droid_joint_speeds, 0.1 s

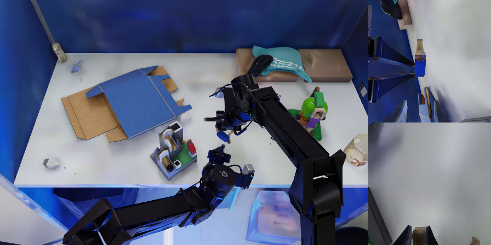R joints 13 126 111 -50 -16 9, 507 -139 83, 31 35 -88, 16 -93 -31, 11. L joints -58 125 81 19 -37 80, 401 -123 101, 89 -28 -37, -33 18 -93, 24. Camera -6 3 854, 57 -3 -82, -6 -100 0

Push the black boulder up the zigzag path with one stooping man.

[0.01, -0.06, -0.08, -0.02, -0.04, 0.04, 1.00, -0.03, 0.16, 0.05, 0.18, -0.07, 0.33, 0.73]
